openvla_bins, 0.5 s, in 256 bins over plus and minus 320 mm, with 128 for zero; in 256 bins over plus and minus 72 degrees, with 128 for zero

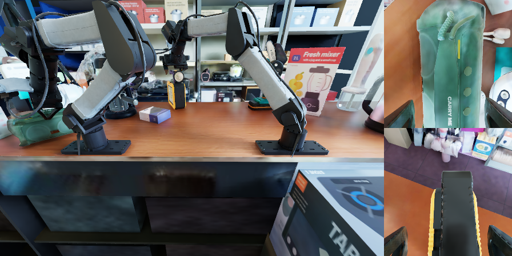R -101 -302 816, -25 33 91, 93 -17 32, 75. L -488 -61 507, -50 67 54, -59 -73 36, 64. Camera 279, -1 -90 -43

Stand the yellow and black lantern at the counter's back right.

128 128 128 128 127 128 88 126 132 132 128 128 129 164
